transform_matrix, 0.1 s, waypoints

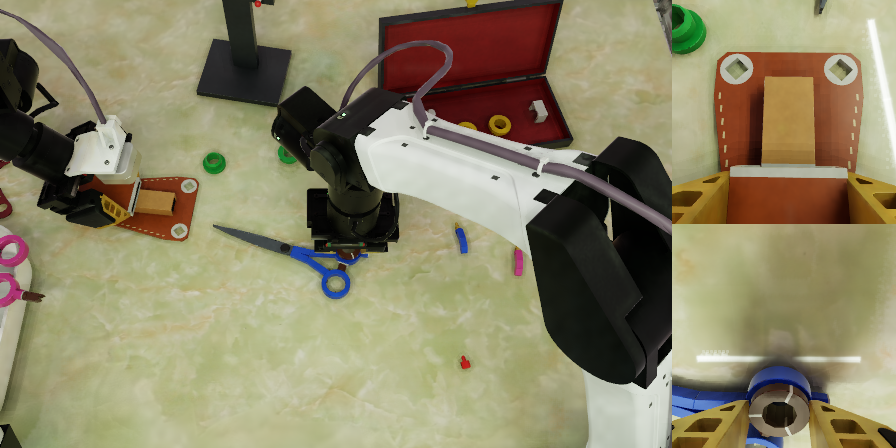R 289 -42 27, -1 -1 -100, 0 -100 1, 30. L 359 243 27, -6 -60 -80, -100 10 0, 50. Camera 2 3 707, 42 -4 -91, -2 -100 4
right matrix: 1.000 0.003 -0.011 0.289 0.003 -1.000 -0.006 -0.042 -0.011 0.006 -1.000 0.027; gripper: 0.030
left matrix: -0.078 -0.995 -0.060 0.359 -0.797 0.099 -0.596 0.243 0.599 0.001 -0.801 0.027; gripper: 0.050

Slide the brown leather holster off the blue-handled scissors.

right matrix: 1.000 0.004 -0.004 0.289 0.004 -1.000 -0.011 -0.042 -0.004 0.011 -1.000 0.027; gripper: 0.000
left matrix: -0.064 -0.997 -0.053 0.360 -0.799 0.083 -0.596 0.248 0.598 0.004 -0.801 0.026; gripper: 0.039
